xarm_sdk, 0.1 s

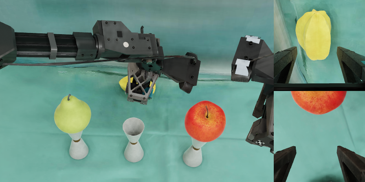R 49 -213 203, 17 31 -94, 93 -36 5, 54. L 260 -11 76, 41 4 -91, -90 18 -39, 53. Camera -295 -19 715, 63 2 -78, 4 -100 0
right.set_servo_cartesian([49.1, -213.5, 203.1, 176.9, -20.5, 70.0])
right.set_gripper_position(813)
left.set_servo_cartesian([259.6, -10.6, 76.1, -156.6, 6.1, -98.5])
left.set_gripper_position(803)

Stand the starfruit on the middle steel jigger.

right.set_servo_cartesian([48.9, -213.3, 203.2, 177.0, -20.4, 69.9])
right.set_gripper_position(815)
left.set_servo_cartesian([268.5, -4.5, 52.4, -157.0, 6.8, -97.4])
left.set_gripper_position(820)
